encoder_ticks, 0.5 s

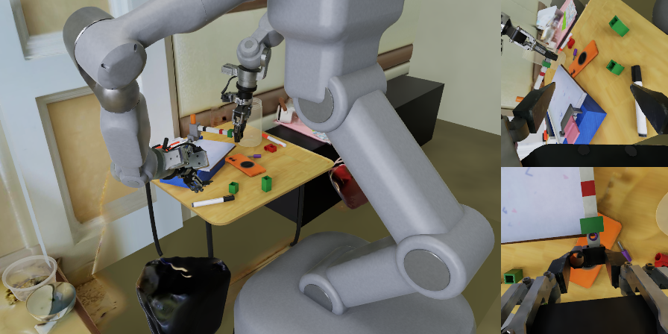R joints 19 61 -95 97 131 -19 43, 400 -70 122, 15 7 -99, 40 -91 -1, 42. L joints 38 -23 53 -85 45 -40 -27, 268 175 140, 21 -88 -43, -57 24 -78, 88. Camera -568 827 713, 62 -62 -48, -70 -71 0
2262,2745,964,3154,3541,1830,2538,42,2480,1787,2657,1083,2555,1594,1746,88

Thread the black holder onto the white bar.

2262,2750,969,3140,3542,1824,2533,0,2480,1787,2657,1083,2555,1594,1746,88
